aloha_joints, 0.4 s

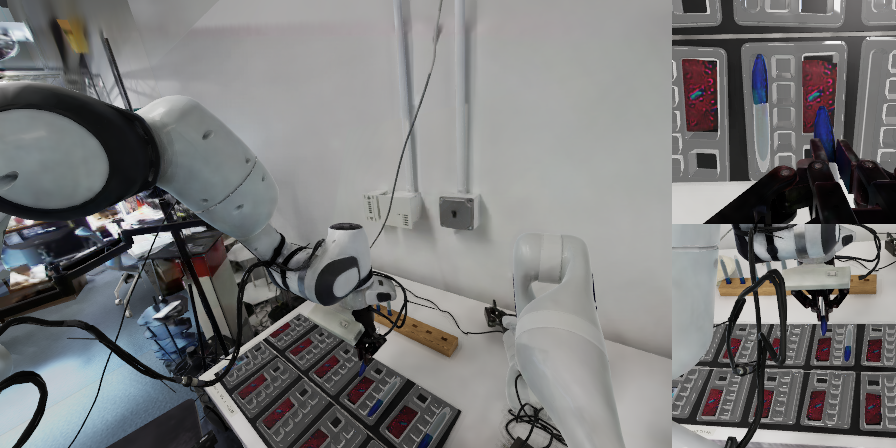R joints -12 31 15 -120 -14 148 3, 575 30 103, -2 -1 -100, -17 99 -1, 14. Camera 290 -402 644, 50 80 -34, 81 -57 -16
[-0.207, 0.540, 0.254, -2.087, -0.249, 2.586, 0.061, 0.16]

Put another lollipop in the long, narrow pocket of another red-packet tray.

[-0.249, 0.589, 0.241, -2.018, -0.217, 2.120, -0.004, 0.00]
